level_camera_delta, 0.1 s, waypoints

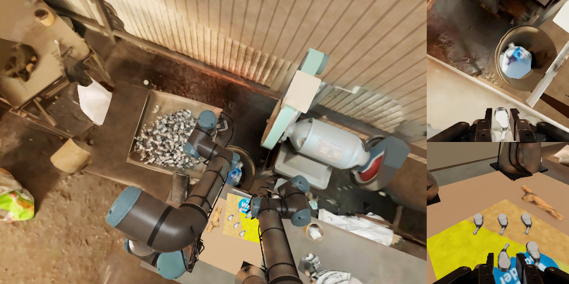R 187 1209 -94, -57 69 -44, -60 1 80, 32. L -16 1221 287, 0 100 0, 22 0 -98, 26. Camera 1234, 1 98 21, 100 -1 0

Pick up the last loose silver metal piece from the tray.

R500500500500500500499 L501501500500501500499
